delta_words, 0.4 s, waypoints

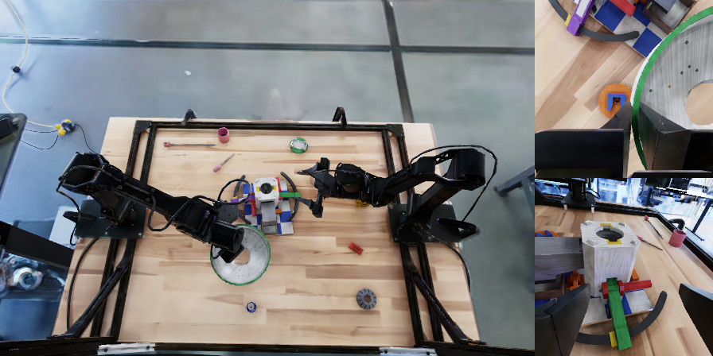R 106 926 405, -90 36 24, 19 -16 97, 78. L -125 910 247, 19 97 18, 68 1 -74, 5. Camera 1024, 1 91 42, 100 -1 0

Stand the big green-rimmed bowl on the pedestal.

R right 0 open 2 L right 51 up 48 away 129 ccw 18 close 5
